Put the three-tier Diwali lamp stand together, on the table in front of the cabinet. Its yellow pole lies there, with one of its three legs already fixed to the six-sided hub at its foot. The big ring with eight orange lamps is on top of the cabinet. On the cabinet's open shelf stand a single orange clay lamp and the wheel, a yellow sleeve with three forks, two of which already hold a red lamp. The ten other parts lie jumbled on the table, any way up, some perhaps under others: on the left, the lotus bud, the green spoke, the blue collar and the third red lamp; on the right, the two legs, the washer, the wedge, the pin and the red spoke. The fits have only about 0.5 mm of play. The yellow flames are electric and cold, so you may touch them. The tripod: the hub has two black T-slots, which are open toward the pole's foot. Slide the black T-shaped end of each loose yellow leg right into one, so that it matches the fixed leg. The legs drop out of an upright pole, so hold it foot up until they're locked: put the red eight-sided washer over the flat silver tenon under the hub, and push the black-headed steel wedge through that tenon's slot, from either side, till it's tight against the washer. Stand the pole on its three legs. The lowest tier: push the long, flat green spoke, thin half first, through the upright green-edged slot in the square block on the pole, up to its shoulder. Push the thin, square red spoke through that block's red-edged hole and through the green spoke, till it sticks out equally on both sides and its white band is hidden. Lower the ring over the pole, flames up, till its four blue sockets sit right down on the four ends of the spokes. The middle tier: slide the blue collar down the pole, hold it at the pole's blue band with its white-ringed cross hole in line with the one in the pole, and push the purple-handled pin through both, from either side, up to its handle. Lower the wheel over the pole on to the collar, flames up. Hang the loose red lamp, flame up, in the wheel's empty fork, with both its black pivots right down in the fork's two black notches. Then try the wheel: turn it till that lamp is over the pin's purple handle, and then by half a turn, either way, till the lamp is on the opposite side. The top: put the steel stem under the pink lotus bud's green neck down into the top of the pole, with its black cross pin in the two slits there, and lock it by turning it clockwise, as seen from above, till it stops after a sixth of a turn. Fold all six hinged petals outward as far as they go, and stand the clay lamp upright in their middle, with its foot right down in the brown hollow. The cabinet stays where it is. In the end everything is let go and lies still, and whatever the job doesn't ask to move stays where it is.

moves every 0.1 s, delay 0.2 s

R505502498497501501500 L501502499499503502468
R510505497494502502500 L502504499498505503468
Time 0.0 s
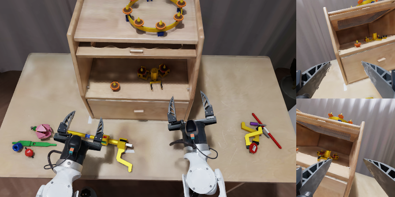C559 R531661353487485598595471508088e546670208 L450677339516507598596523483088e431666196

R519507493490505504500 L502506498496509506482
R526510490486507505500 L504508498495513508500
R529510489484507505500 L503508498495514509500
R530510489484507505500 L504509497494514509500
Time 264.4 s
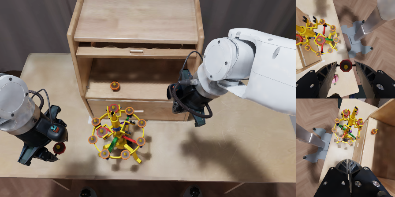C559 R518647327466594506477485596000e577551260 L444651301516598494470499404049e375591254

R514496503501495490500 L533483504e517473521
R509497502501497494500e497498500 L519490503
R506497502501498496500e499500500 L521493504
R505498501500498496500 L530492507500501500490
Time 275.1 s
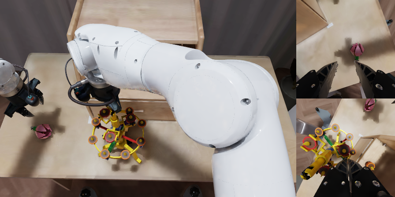C559 R471663339500600501449499586000e525567288 L398690351505600505455507411048e387595274

R497500498 L489521488498497502500
R497500498 L490516491498497502500
R498501498 L494512492
R498501498 L496508495499499501500e497507497
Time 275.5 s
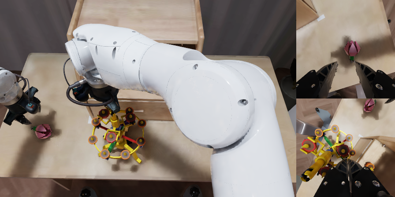C559 R470663339500600501449499586000e525567288 L393697347502600503458503409048e387598274

R498501498 L496507496e497507497
R499500499 L499506497500498500500
Re503504503 L497505497
Re503504503 L498505497499499500500
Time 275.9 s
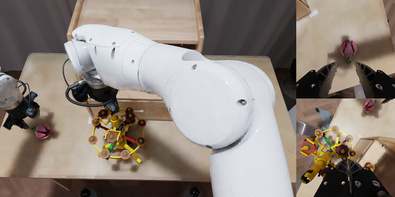C559 R470663339500600501449499586000e525567288 L391701344500600501460501409048e386600273

L497506496
L498506496499499501500
L498504497
hold
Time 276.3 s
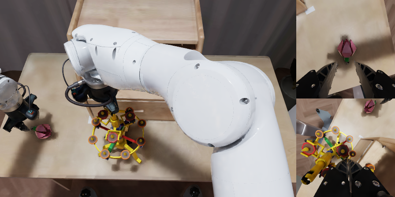C559 R470663339499600500449500586000e525568289 L390703343499600500461500408048e386601273

hold
hold
hold
hold
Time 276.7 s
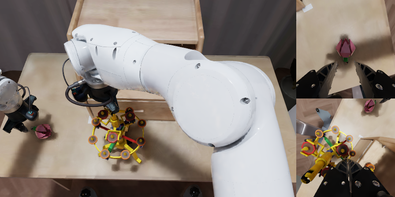C559 R470663339500600500449500586000e525568289 L390704343499600500461499408048e386601273

hold
R496500497
R493500495
R485500488
R480500483
R481499478
R486499476
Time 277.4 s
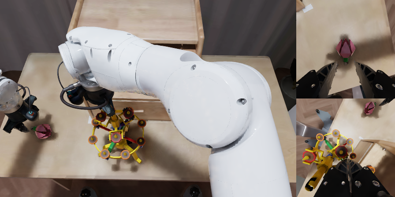C559 R466663336500600500450500586000e524567288 L390704342499600500461499408048e386601273

R492500473e506496499
R496500471e510496500
R501500470
R506500471
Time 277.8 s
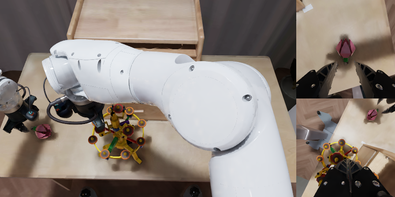C559 R462663326500600501450499586000e524565287 L390704342499600500461499408048e386601273

R514500476
R518500478
R520499484
R519499488
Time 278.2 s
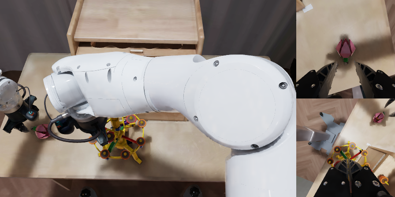C559 R467663315500600500449499586000e532561286 L390704342499600500461499408048e386601273

R514500493
R513501496e513501501
R512500498e513502501
R510500497
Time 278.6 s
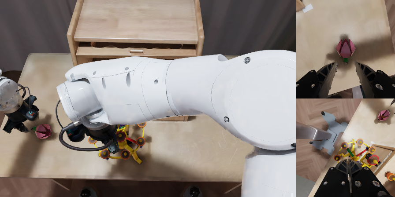C559 R473663312500600500449499586000e538559285 L390704342499600500461499408048e386601273

R506501497
R506501500
R507500501
R508500502
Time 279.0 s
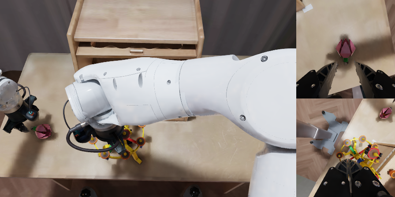C559 R476663311500600500449500586000e542560285 L390704342499600500461499408048e386601273

R506500501
R505500501
R504500501
R503501501
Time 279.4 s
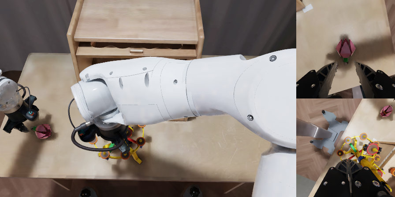C559 R478663311500600500449500586000e544559285 L390704342499600500461499408048e386601273

hold
hold
hold
R499499499
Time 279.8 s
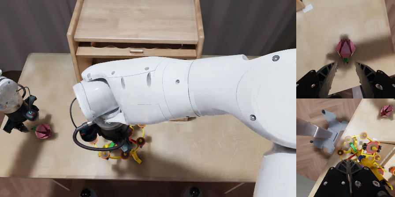C559 R479663312500600500449500586000e544559285 L390704342499600500461499408048e386601273

R496497499499500500500
R493489499
R492481500
R492473501
R493469501
R483476502502502506540
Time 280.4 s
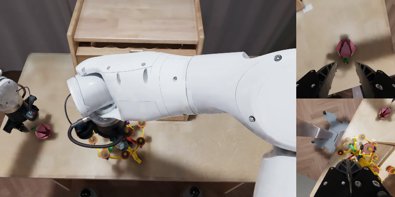C559 R478658311500600499449501586000e543557283 L390704342499600500461499408048e386601273

R474485503502504511540e511506504
R469492504502506514540e514514510
R464496505502507517528
R478499501500504510515
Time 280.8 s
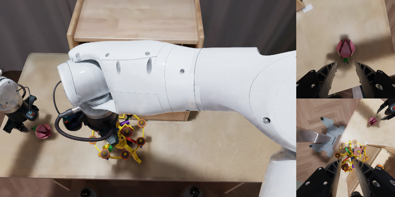C559 R470649313489599502453494588037e545556282 L390704342499600500461499408048e386601273

R479498502500505509505
R470495507501508514500
R469495509501510516500
R471495509501511515500
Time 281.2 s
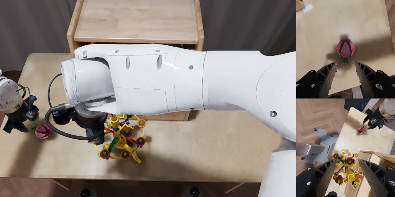C559 R458648315472596506464484592058e549562286 L390704342499600500461499408048e386601273

R474495510501511514500e505515507
R476495512501511514500e504513506
R481496516501513513500
R484498516500513513500
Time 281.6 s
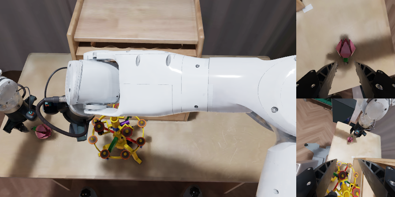C559 R447645320453587514485476596058e552570290 L390704342499600500461499408048e386601273

R488500517500514512500
R491500518500515511500
R495502518499514510500e503514504
R498504520498515510500e503514504
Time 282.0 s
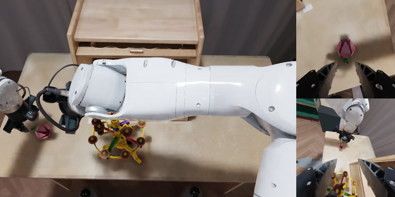C559 R441644329442577527510474596058e554577293 L390704342499600500461499408048e386601273

R504507523498516509500
R507508522498516508500
R511510522497517507500
R513511522497517506500
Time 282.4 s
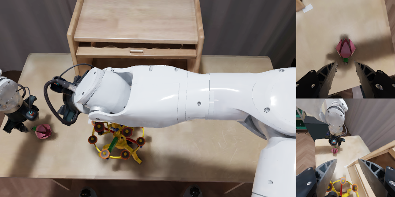C559 R441646338440569540536479591058e556584295 L390704342499600500461499408048e386601273

R518513522496517505500
R521514522495518505500
R524515522495518504500e506520501
R525516519494516502500e506519501
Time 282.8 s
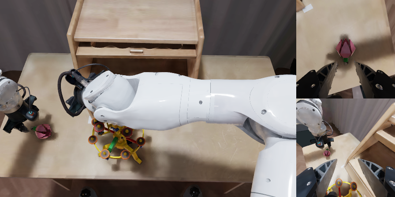C559 R449651349447566553563488577058e558591295 L390704342499600500461499408048e386601273

R516510511496510502500
R517509511496510501500
R523513512494513500500
R520511511496511500500
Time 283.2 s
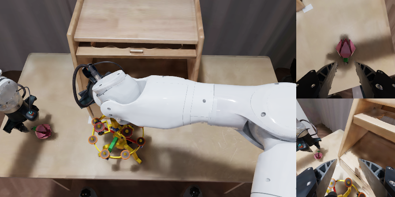C559 R456656355455569557575494566058e560596296 L390704342499600500461499408048e386601273

R517509507496508500500
R516510505495508500500
R516508506497507500500
R512507504497505500500
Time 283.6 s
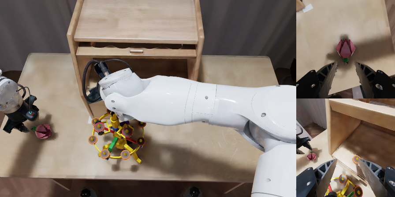C559 R465660358464573558584498555058e561597295 L390704342499600500461499408048e386601273

R510506503497505500500
R506504503499503500500e501507500
R505503502499503500500e501507500
R506504501498503499500
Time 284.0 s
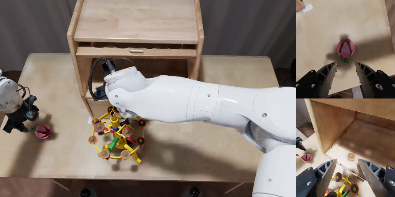C559 R469663360468575558587500549058e562599295 L390704342499600500461499408048e386601273

R506503501498503499500
R506503501498503500500
R505503501
R503502501
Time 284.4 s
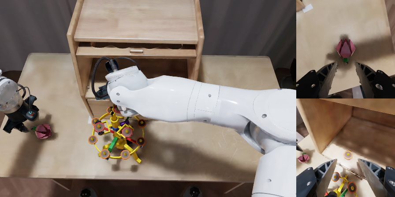C559 R472664361471577557589500545058e562600295 L390704342499600500461499408048e386601273

R501500501
R499500500
hold
R498503502499500500489
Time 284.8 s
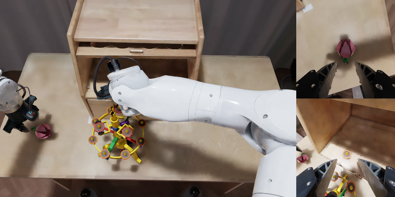C559 R473665361472577557590501544058e563600295 L390704342499600500461499408048e386601273

R497506504499500500489
R496510506500500500494
R496511507
R496511506
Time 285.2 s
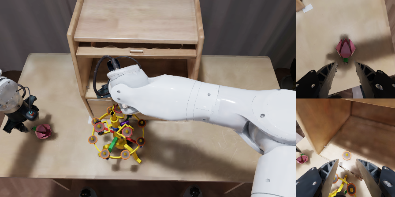C559 R472666362472577557590501544048e562601295 L390704342499600500461499408048e386601273

R497508505
R498507504
R497507504
R497507503
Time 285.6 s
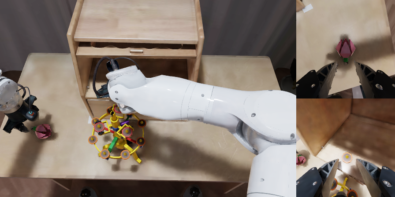C559 R471670365472577557590501544048e559603296 L390704342499600500461499408048e386601273

R498506502
R498505503
R498503502
hold
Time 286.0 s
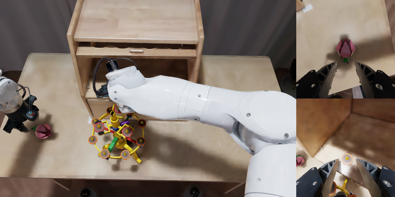C559 R470672366472577557590501544048e558604296 L390704342499600500461499408048e386601273

hold
hold
hold
R500500499499500500460
R500500499500500500460
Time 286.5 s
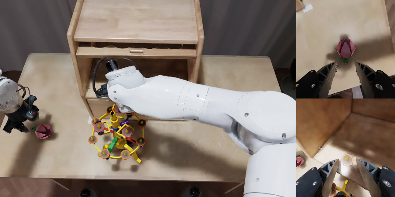C559 R470672367472577557590501544048e557604296 L390704342499600500461499408048e386601273

R499499500500500500467
R500500500500500500467
R500500500500500500467
hold
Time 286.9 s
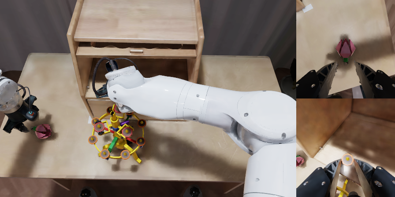C559 R470673367472577557590501544033e557604296 L390704342499600500461499408048e386601273

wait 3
L500504501500500500485
L500507501500500500485
L500514500500501500492
L500518500
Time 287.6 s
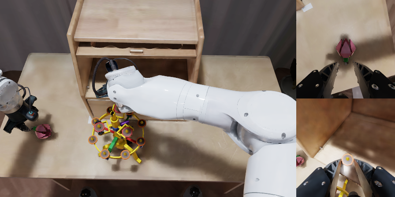C559 R470673366472577557590501544033e557604296 L390705343499600500462499408037e386602274

L499513499
L499511500
L499512501
L500512500
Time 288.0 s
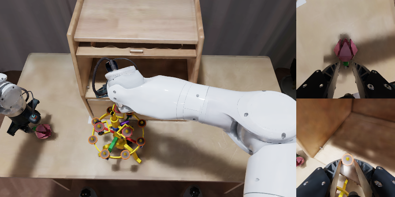C559 R470673366472577557590501544033e557604296 L390711343499600500461500408033e388604275

L499506500
L500505500
L500507500
L500508500
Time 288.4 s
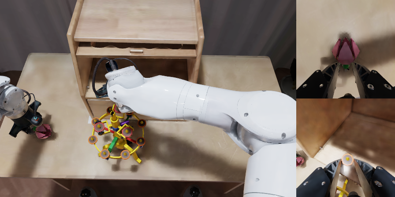C559 R470673366472577557590501544033e557604296 L390714343499600500461499408033e389606276

L500506500
L500505500
L501505500
L501504500
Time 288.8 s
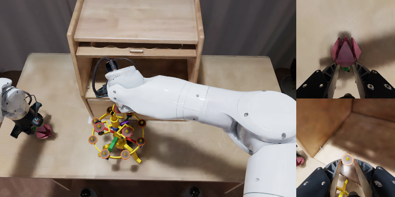C559 R470673366472577557590501544033e557604296 L390717343499600500461499408033e390608277

hold
hold
hold
L500500500500500499467
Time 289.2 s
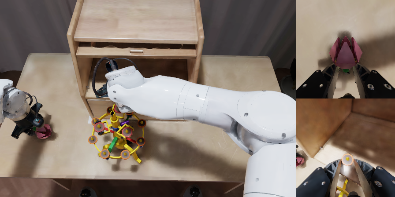C559 R470673366472577557590501544034e557604296 L390718343499600500461499408033e390608277

L500500500500500500467
L500500500500500500482
L500500499500500500482
L500500499500500500482
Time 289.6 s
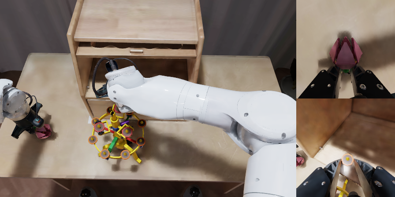C559 R470673366472577557590501544034e557604296 L390718343499600500461500408019e390609277

hold
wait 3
R501496500 L500496500
R502491499 L500491500
R510480495500496499490 L502481501500499499490
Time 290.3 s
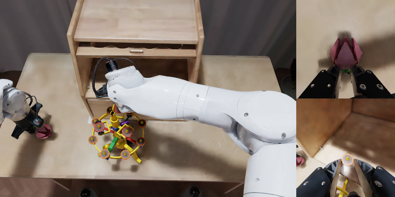C559 R470673366472577557590501544034e558604296 L390718343499600500461500408019e390608277

R517473490500493499490 L505474501500499497490
R526467484501490501490 L518466501500497492490
R530466477501487501490 L529462499499496488490
R533467474501486500490 L535459498499495485490
